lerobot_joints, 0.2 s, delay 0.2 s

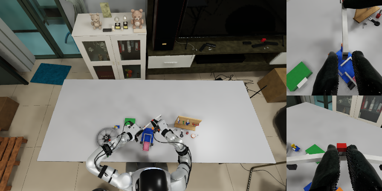R joints -31 -31 5 -27 62 67 -12, 357 -33 233, 75 60 -26, 62 -78 -3, 11. L joints -86 78 -86 -28 -98 25 4, 307 51 219, 54 -66 -53, -78 -63 -1, 18. Camera 28 42 1169, 49 -1 -87, -1 -100 0
{"right_j1.pos": -31.3, "right_j2.pos": -30.8, "right_j3.pos": 4.8, "right_j4.pos": -27.1, "right_j5.pos": 61.9, "right_j6.pos": 66.7, "right_j7.pos": -11.7, "right_grip.pos": 15, "left_j1.pos": -86.2, "left_j2.pos": 78.5, "left_j3.pos": -86.1, "left_j4.pos": -27.6, "left_j5.pos": -98.3, "left_j6.pos": 25.1, "left_j7.pos": 3.6, "left_grip.pos": 22}

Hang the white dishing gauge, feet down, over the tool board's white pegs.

{"right_j1.pos": -17.6, "right_j2.pos": -30.2, "right_j3.pos": -6.4, "right_j4.pos": -42.5, "right_j5.pos": 71.1, "right_j6.pos": 72.6, "right_j7.pos": -26.0, "right_grip.pos": 0, "left_j1.pos": -86.9, "left_j2.pos": 80.6, "left_j3.pos": -85.6, "left_j4.pos": -29.3, "left_j5.pos": -98.9, "left_j6.pos": 26.1, "left_j7.pos": 2.5, "left_grip.pos": 23}
